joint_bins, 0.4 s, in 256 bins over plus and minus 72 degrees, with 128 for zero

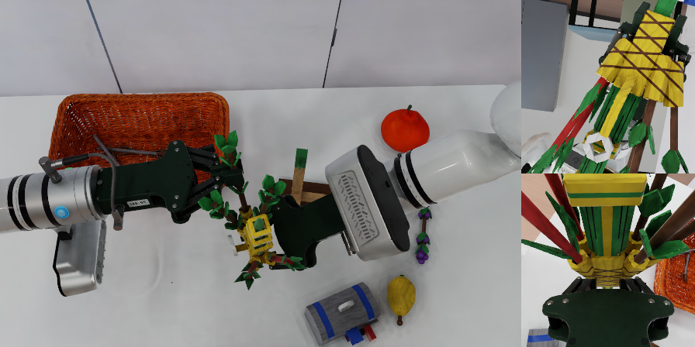R joints 57 75 31 73 142 -49 -109, 329 -6 204, -7 76 -65, 92 31 26, 24. L joints -61 -84 24 -48 115 94 -220, 359 17 334, 9 -99 10, 99 8 -14, 6. Camera 110 -6 764, 50 -1 -87, -2 -100 0

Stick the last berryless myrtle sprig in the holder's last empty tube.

128 128 128 128 128 128 128 0 130 124 128 133 128 129 128 0
